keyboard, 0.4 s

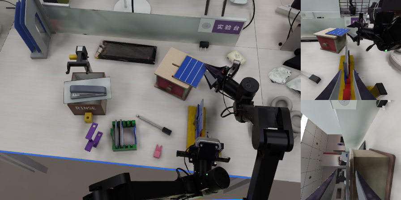R 215 839 553, -70 0 71, -1 100 -2, 39. L 177 843 273, 13 22 97, 99 0 -14, 25. Camera 953, -1 90 44, 100 1 0

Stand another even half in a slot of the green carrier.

L> d1 s1 x1
